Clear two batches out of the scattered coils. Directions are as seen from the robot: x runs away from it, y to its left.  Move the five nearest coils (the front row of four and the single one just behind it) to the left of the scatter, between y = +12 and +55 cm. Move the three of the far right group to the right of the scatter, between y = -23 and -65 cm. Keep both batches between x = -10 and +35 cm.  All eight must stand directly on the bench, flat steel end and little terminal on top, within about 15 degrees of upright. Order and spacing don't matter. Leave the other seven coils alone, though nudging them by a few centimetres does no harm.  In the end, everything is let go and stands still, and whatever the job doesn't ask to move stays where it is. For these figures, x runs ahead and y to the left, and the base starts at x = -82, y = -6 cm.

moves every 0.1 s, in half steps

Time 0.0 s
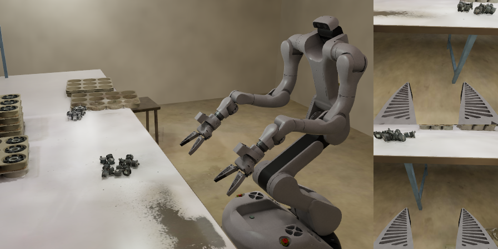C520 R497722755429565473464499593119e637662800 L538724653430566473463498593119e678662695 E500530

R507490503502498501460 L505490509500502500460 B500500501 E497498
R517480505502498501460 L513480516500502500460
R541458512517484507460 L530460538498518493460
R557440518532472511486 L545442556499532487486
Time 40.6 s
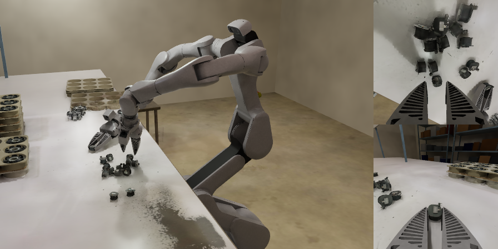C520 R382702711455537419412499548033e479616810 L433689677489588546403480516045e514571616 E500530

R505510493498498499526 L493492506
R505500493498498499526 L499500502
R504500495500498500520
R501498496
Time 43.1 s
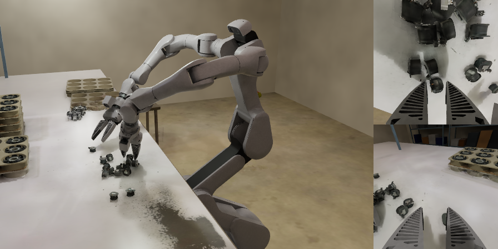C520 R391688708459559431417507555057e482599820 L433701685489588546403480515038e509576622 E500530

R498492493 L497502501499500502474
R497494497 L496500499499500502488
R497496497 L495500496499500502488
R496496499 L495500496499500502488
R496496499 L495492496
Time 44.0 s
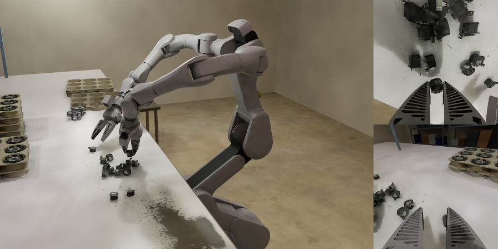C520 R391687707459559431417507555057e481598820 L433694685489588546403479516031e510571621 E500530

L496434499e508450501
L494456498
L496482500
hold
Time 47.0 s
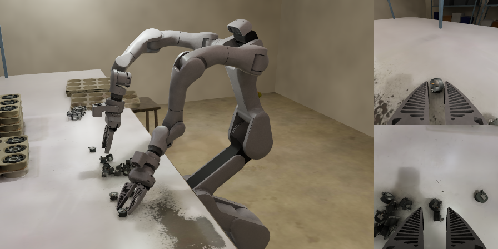C520 R406690681476597492462499593057e456584762 L443701568462554425411500545046e500577644 E500530

L494500504500502500520
L494500504
L494500504
L494500504
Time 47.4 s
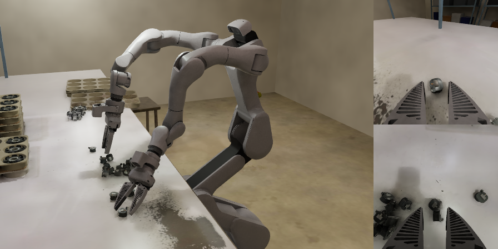C520 R406690681476597492462499593057e456584762 L442701568462554425411500545057e500578644 E500530

L497502503
L497502503
hold
hold
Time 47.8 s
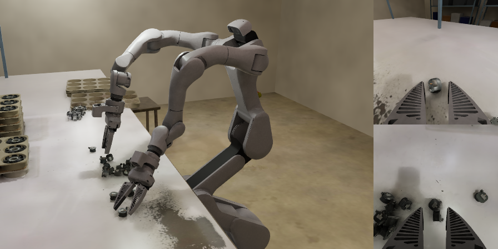C520 R406690681476597492462499593057e456585761 L442701568461554425411500546057e500577644 E500530

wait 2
R496512499 L502484505
R492524499 L506466511
R487538501 L509438542507504503500
R485546500 L513418570514508503500
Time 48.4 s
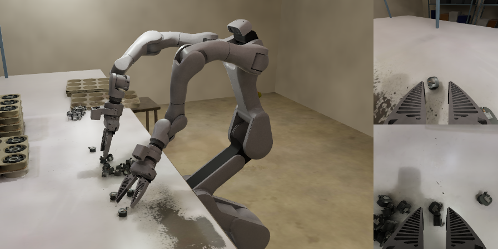C520 R403694680476597491463500593057e456587760 L443694575459557429413499549057e502568643 E500530

R491544501 L513428599529520503500e543362484
R495540502 L509448620542530502500e562358468
R497532503 L510466622558518512491
R497528503 L506472616567502522491
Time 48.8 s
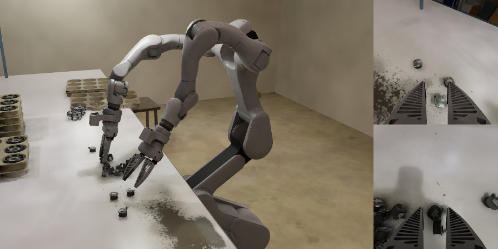C520 R402700679476597491463500593057e457591757 L445686599447574457421477557050e514545633 E500530

R499520504 L503482602575478527500
R499518504 L503488591580462525500
R499512504500500500462 L506492582583454520500
R500508504500500500462 L506494584584452516500
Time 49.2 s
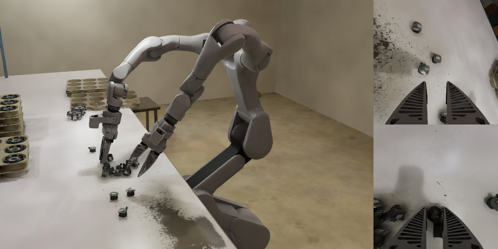C520 R402703679476597491463500593036e457593756 L446684618442580487419443515047e534544611 E500530

R500496506500500500480 L503496585584450509500
R498486506502500501486 L503500585585450503500
R498464506502500501486 L506504588582442498500
R499446502500500500486 L508508594581434491500
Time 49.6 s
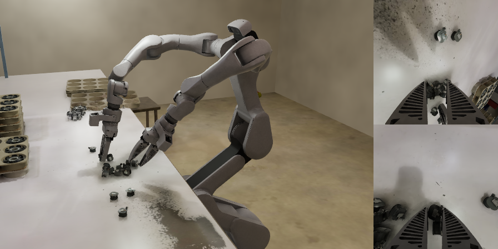C520 R402699679476597491463499593034e457591757 L446683637440579511427452452047e548554597 E500530

R499436502 L511516592569430488500
R499460504 L513520559540454490500
R499460504 L519524566539452487500
R500474504 L509512549530462490500
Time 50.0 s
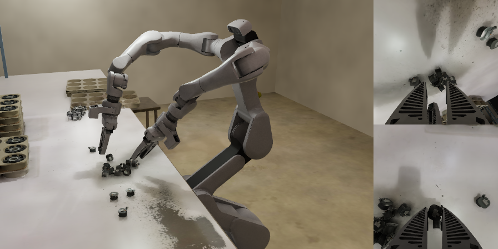C520 R402690679476597491463500593034e456586759 L446685650440578515451478416047e547562595 E500530

R499484502 L513524572532460489500
R501498503 L510528596541446488500
L513536587532462491500
L516542558514486492500e465544508
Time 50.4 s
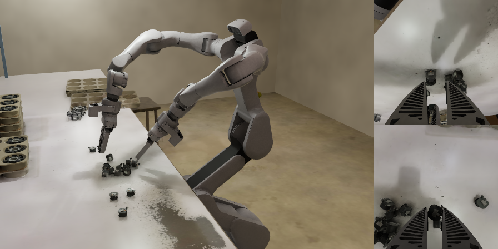C520 R402689679476597491463500593034e456585759 L447689664439578515475499403047e539569597 E500530

L511524528504498495500
L511516511
L506506500
L504504500
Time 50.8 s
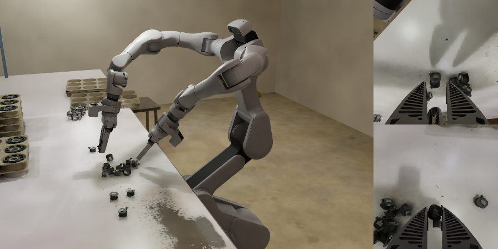C520 R402689680476597491463500593034e456585759 L448691666440579515476500403047e537571597 E500530

L504504500
L504504500
L504502500
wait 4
R492498516 L491514505
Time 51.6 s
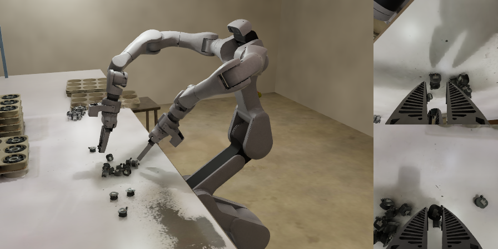C520 R402689680476597491463500593034e456585760 L448692666441579515476500403047e536572598 E500530

R484496530 L482530508
R466490564500490500490 L472536511
R450488594502480501490 L468536511
R437488621502476501490 L472530511
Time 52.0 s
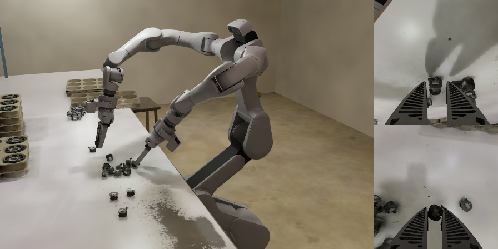C520 R395688693477597489454500589034e456584767 L444699667441580515476501403047e531575600 E500530

R432488630500474500490 L477524508
R432498635500472500490 L482516508
R437510632500474500490e504518545 L484512507
R450538611501478498490e505532532 L490504505500500504471
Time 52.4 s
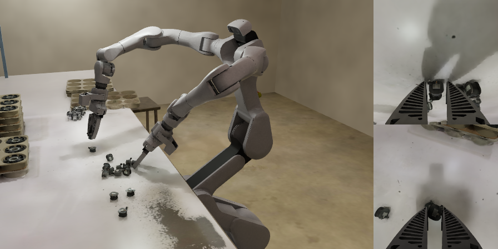C520 R381688718479596484437499578034e457584777 L441702668441580515476501403042e528578602 E500530

R463568593501484498490 L492498503500500504471
R482570551501490498490 L496490500499500502482
R489558517 L494482498499500502482
R497540501 L495462496499500502482
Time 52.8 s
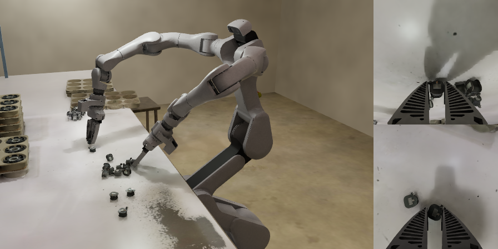C520 R377699728481597483433500574034e457590778 L441700669441579516476501403037e528577602 E500530

R500526500 L497444497
R498512499501498503526 L493434497
R496506499501498503526 L493432497
R498502499500498500520 L493456495
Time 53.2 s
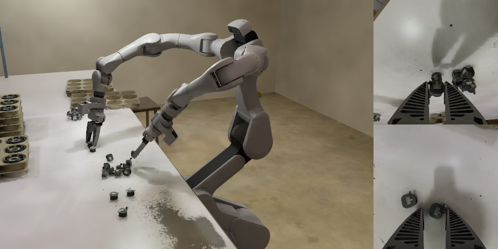C520 R377702728481597483433500574056e457592778 L441690669441579516475501403037e532571601 E500530

L493482495
L497496497
L499498497
L497498497
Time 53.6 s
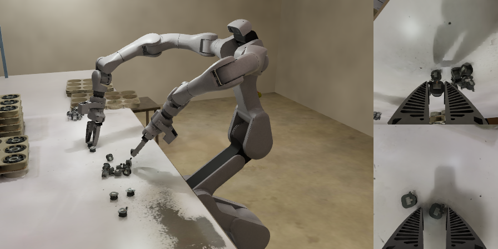C520 R377702728481597483433500574057e457592778 L441688669440579516475501403037e532570600 E500530

L497498497
hold
hold
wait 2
R500484500 L504496484503498499490
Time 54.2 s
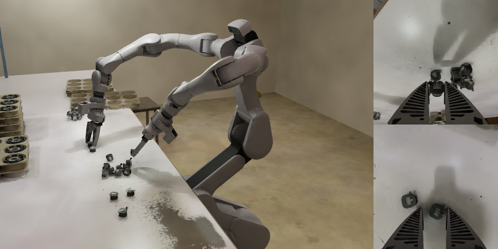C520 R377701727481597483432500574057e457591778 L441688668440579515476501403037e534570600 E500530

R502466501 L507494471505496498490
R506442500506474507500 L517494445527478491490
R510428497511448511500 L525490426546460488490
R512436481513422516500 L520490416561444481490
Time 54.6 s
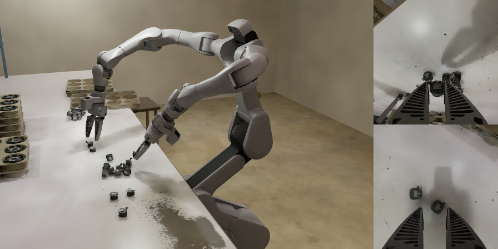C520 R379693729481597485416491553057e458584782 L445687658443579523495524403037e547570594 E500530

R511450472514406518500 L516488420569438478490
R516464465515398517489e509466532 L514490420569436473490
R515468463515398517489e509478527 L518494421568436469490
R521480468517400517494 L517494423566438464490
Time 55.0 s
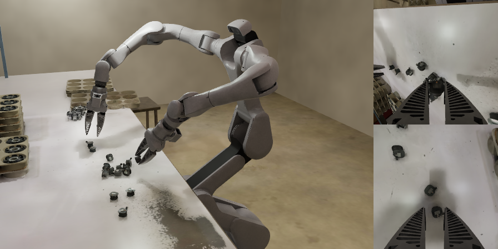C520 R381688725480597484404477483045e459577788 L449685644446576536543562434037e561573590 E500530

R522484470517400517500 L517496425565440461490
R520482465516400515500 L518500426563442460490
R520482465516398515500 L521506424562442456490
R519484467516398515500e495508490 L525512426560444451490
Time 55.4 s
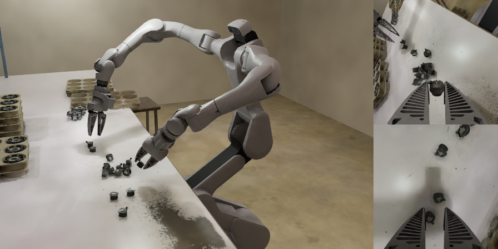C520 R384685719481596482443474422045e459574788 L453684630451571550579561491037e562575589 E500530

R521488469514398514500e493516480 L523516430559446448490
R525498475513398511500 L524522432558448445490
R526498472513398510500 L524530432557448443490
R526494467512402509500 L524550434546458447490
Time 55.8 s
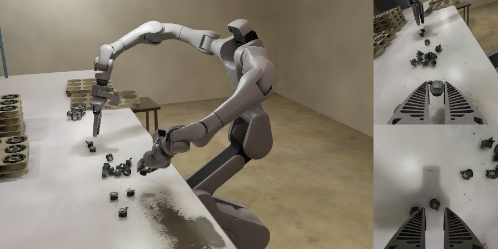C520 R387684715485597480513482403045e458576781 L457686617456565562589521541037e554580590 E500530

R528496468509404510500 L527570437537466454490
R527498470509406510500 L518572466519480473490
R527498470508404512500e497496464 L513572488505492487490
R526496467506398511500 L506544502
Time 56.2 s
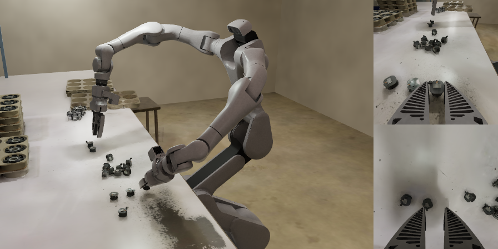C520 R390684711489597479565491425045e456576773 L459698610458564564584501554037e545590593 E500530

R527498474504422506500 L505522504
R526492467505412510500 L500512504
R522490459501402513500 L497506503502500501522
R523490453499396514500 L499504502503502499522
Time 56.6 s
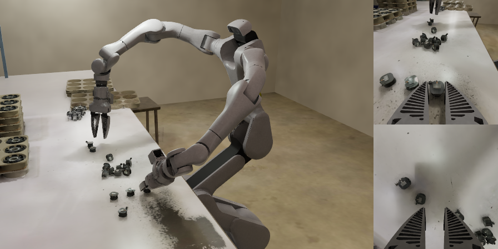C520 R394684707495598479598500479045e457572773 L460700611459564565584500554047e544592594 E500530

R529492447497396514500 L501502503501502498519
R539494440494396510500 L501502503
R555506421489432496500e495530481
R570522405487468480500 L503506497
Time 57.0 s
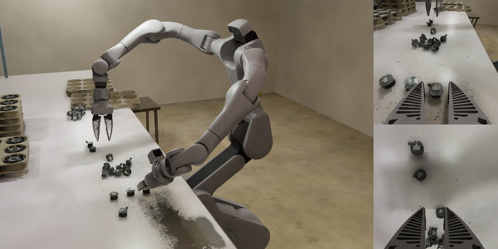C520 R402684695506596474594503534045e457573771 L459699611459564566585500553058e543592594 E500530

R554536433491490484500 L503506499
R532538461497496492500 L500504500
R517518479
R510504487
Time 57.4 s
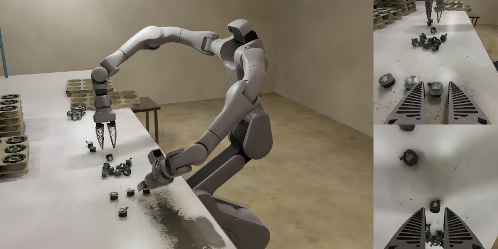C520 R407690689512596473593499537045e456579767 L460700611459564565585500553058e543592594 E500530

R504498491
R504496491
R504496491
R505496493
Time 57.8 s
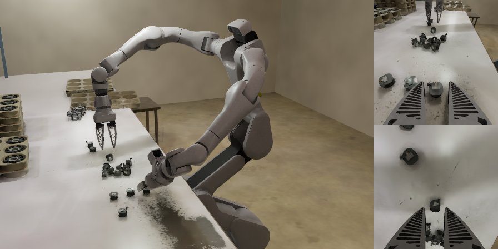C520 R407690688512595472593499537045e456580766 L459700611459564565585500553058e543592594 E500530

R501498496
R501498498
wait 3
R504516495 L503490497
R506532490 L505478493
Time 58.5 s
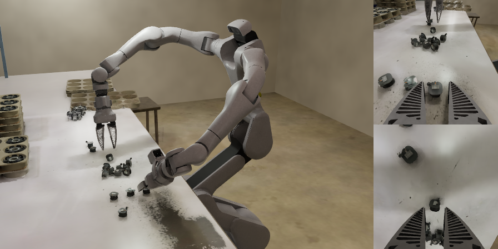C520 R408691687512595472593499537045e456581766 L460699611460564565585500553058e544591594 E500530

R507546488 L506450491499500504500
R508550486 L507428492496502505500
R505544487 L491428518482512519500
R504536489 L478438545469524531500
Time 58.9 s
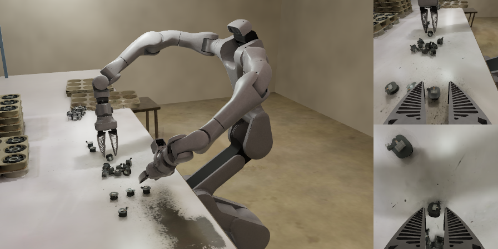C520 R409699685513595472593499537045e456586763 L461690613460568561588510546058e553582591 E500530

R503526493 L471448564459534538489
R502520494 L468458565453540542489
R499510497497500501473 L469468567452544541494
R499506497497500501473 L473474569451546537500
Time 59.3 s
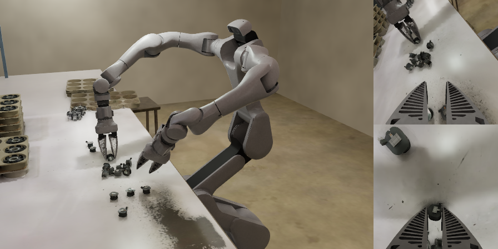C520 R409702684513595471593499538034e456587763 L456686625457576549589544510045e561574590 E500530

R499494502500502500486e499484497 L475480570450548534500
R499486502500502500486e500478496 L473484569451548532500
R496464499501498503486 L478488562456542526500
R494446498 L482490557462538520500
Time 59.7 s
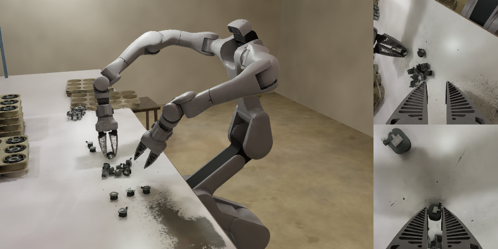C520 R410698683513595471593499538033e456583763 L452684636455582535575557465045e561570590 E500530

R495438502 L487492540474528511500
R493438506 L491494529484518507500
R495462507 L495496513492508503500
R495486507 L500496506e494488504
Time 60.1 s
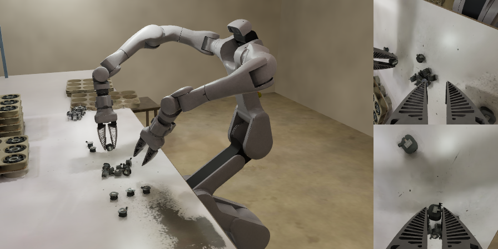C520 R410689683512595471592500538033e456577764 L450684640455583532568555452045e558568591 E500530

R497500507 Le497490503
R495500507 L495492502
R495500507 L497494503
R495500507 L497494503
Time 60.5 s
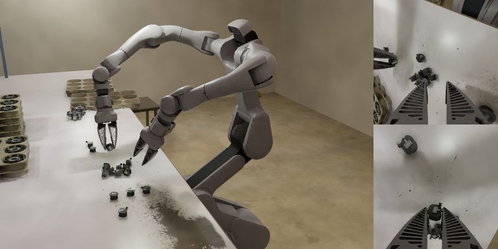C520 R410689683512595471593499538033e456577764 L450683640454583532568556452045e558567591 E500530

R496500505
hold
hold
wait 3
R497500514499510497490 L499502508
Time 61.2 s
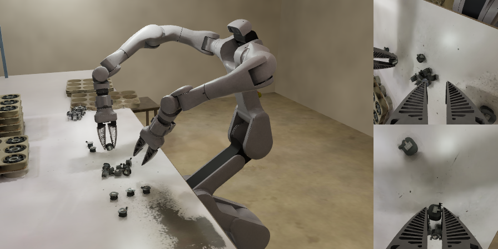C520 R409688684512595471593499536033e456577765 L450683641454583532568556452045e557567591 E500530

R492502527498518495490 L495504517497502501500
R488502536494546487490 L489506534485514505500
R485500537491570479490 L484508545475526509500
R487498540489586472490 L482506557461538511500
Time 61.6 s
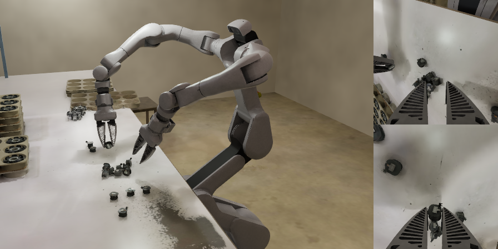C520 R407688690511592462599489500033e456577773 L448684647455585527559551437045e550565594 E500530

R487498538487592467490 L480506561453546511500
R491500539487592463490 L476502566450552513500
R492506542486590458490 L476502566451552511500
R492508542486588454490 L478504567450552506500
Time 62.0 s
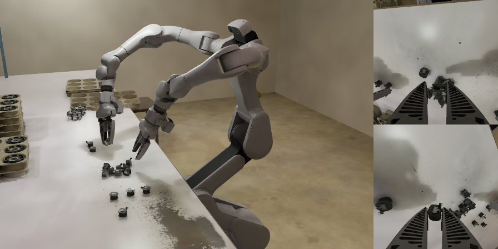C520 R405687695505584447573460444033e458581786 L443685659455589512529527408045e533559603 E500530

R489510543484586453490 L478506567451554504500
R489510543481584450490 L479514558458546503500
R489510543481582445490 L483520549468536500500
R489512543480578441490 L491524533481520499500e458512541
